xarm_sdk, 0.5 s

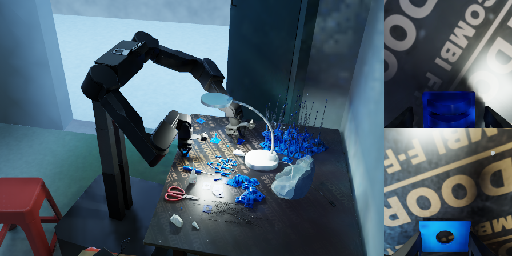R 317 -40 19, -2 0 -100, 35 -94 0, 40. L 532 158 15, 26 -9 -96, -29 -96 1, 61. Camera 880 -1461 1204, -29 77 -56, 94 35 0
right.set_servo_cartesian([317.4, -40.1, 19.2, -179.8, 0.9, 20.2])
right.set_gripper_position(339)
left.set_servo_cartesian([532.3, 157.7, 14.6, 179.6, -15.8, -16.9])
left.set_gripper_position(518)

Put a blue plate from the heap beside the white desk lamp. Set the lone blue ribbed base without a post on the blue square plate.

right.set_servo_cartesian([324.1, -36.6, 15.1, -180.0, 0.2, 20.0])
right.set_gripper_position(246)
left.set_servo_cartesian([532.3, 158.1, 13.3, 179.6, -15.7, -16.9])
left.set_gripper_position(524)
